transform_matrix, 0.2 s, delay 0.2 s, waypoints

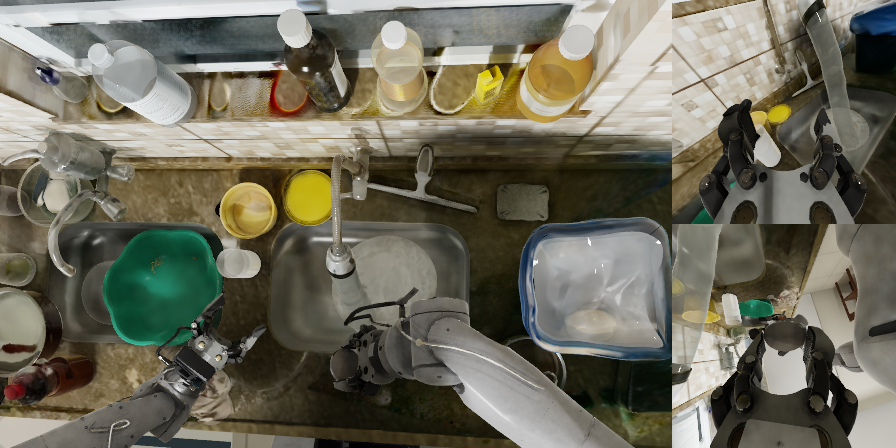R 313 -48 266, -25 59 -77, -97 -9 24, 54. L 387 156 177, 76 -65 6, -61 -74 -29, 79. Camera 450 -194 1290, 9 16 -98, 3 -99 -16
right matrix: -0.078 -0.966 -0.247 0.313 -0.799 -0.088 0.594 -0.048 -0.596 0.244 -0.765 0.266; gripper: 0.054
left matrix: -0.235 -0.611 0.756 0.387 -0.178 -0.738 -0.651 0.156 0.956 -0.288 0.065 0.177; gripper: 0.079

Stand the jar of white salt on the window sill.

right matrix: 0.141 -0.971 -0.195 0.303 -0.906 -0.206 0.370 -0.053 -0.399 0.125 -0.908 0.246; gripper: 0.052
left matrix: -0.059 -0.436 0.898 0.396 -0.124 -0.889 -0.440 0.186 0.991 -0.137 -0.001 0.127; gripper: 0.085
